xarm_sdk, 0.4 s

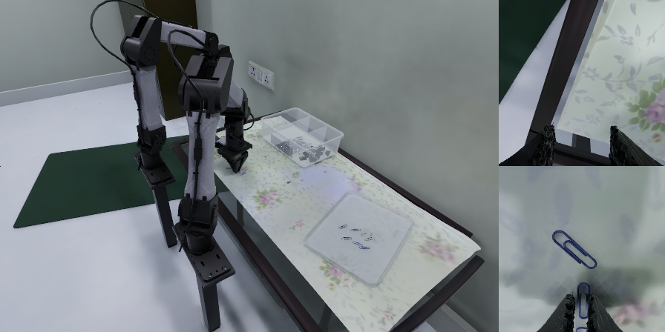R 237 43 13, 0 -1 -100, 97 24 0, 11. L 273 299 126, 0 0 -100, 34 -94 0, 36. Camera -153 -679 631, 42 69 -59, 85 -52 0
right.set_servo_cartesian([237.3, 43.1, 13.2, -180.0, 0.4, 104.2])
right.set_gripper_position(98)
left.set_servo_cartesian([273.5, 298.8, 125.8, 179.9, 0.2, 20.0])
left.set_gripper_position(322)

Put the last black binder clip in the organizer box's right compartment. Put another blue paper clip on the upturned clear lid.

right.set_servo_cartesian([226.4, 32.3, 32.4, -176.7, 2.6, 103.4])
right.set_gripper_position(0)
left.set_servo_cartesian([273.4, 298.8, 125.8, 179.9, 0.3, 20.0])
left.set_gripper_position(321)
